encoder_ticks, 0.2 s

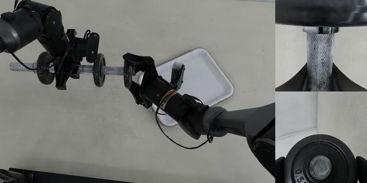R joints 44 108 -36 -7 -55 106, 314 32 139, 62 74 -25, -32 -5 -95, 94. L joints -19 99 -68 -4 60 73, 311 184 121, 2 -7 -100, -100 -3 -2, 23. Camera 14 -17 708, 39 4 -92, 9 -100 0
2549,3275,1643,1966,1427,3249,94,1832,3177,1278,2003,2726,2874,23

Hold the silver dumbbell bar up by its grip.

2586,3304,1607,2009,1430,3231,52,1832,3145,1251,2009,2729,2869,0
